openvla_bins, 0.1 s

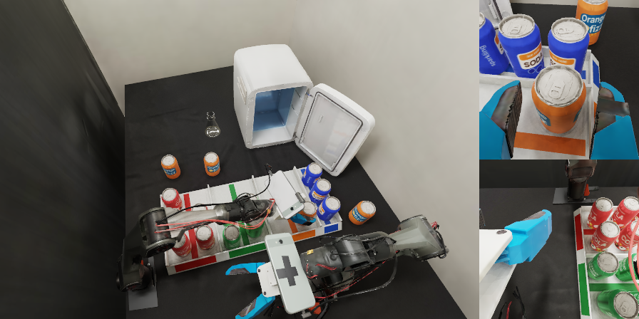R -10 345 616, -82 43 38, -19 -83 53, 88. L 250 186 902, 76 9 65, 35 78 -52, 65. Camera 971, 2 -56 -83

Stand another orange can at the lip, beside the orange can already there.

128 128 128 128 128 128 249 124 115 114 130 130 124 208
